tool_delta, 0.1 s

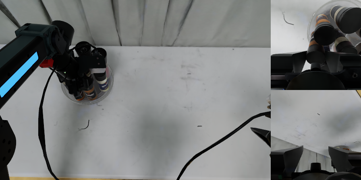R 297 472 141, -37 82 44, -77 0 -64, 55. L -165 596 313, 25 97 4, -24 2 97, 40. Camera 719, -1 90 44, 100 1 0

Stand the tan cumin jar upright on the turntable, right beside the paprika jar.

R500500500500500500501 L500501505500499500479
